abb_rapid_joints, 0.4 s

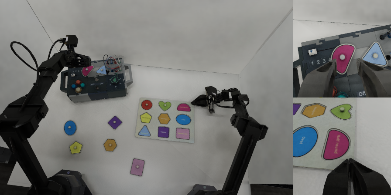R joints -18 65 -30 51 87 -131, 500 -272 16, -7 85 -52, 100 8 -1, 0. L joints 5 29 -10 -5 36 7, 594 343 186, 55 1 -83, 2 -100 0, 31. Camera 61 -32 934, 44 3 -90, 9 -100 1
T_ROB_R: MoveAbsJ [-18.4,65.5,-30.3,51.5,87.4,-131.0], vmax, fine, tool0;
T_ROB_R: g_MoveTo 0.0;
T_ROB_L: MoveAbsJ [5.4,28.7,-9.8,-5.2,36.4,7.3], vmax, fine, tool0;
T_ROB_L: g_MoveTo 30.8;

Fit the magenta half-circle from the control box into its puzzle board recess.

T_ROB_L: MoveAbsJ [5.6,35.3,-9.5,-1.8,29.0,2.2], vmax, fine, tool0;
T_ROB_L: g_MoveTo 31.9;
